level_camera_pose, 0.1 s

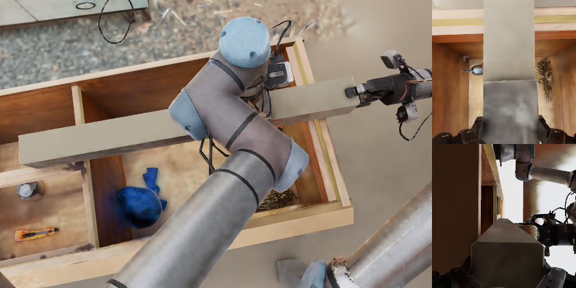R 321 787 293, -99 3 -17, -4 -100 0, 78. L 72 742 254, 9 100 0, 17 -1 -99, 68. Camera 1229, 0 98 22, 100 0 0
R580697323401503483496400500078 L518686313509600500517499401068

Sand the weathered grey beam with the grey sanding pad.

R580697323401504483496400500049 L502686311504600500517499401048
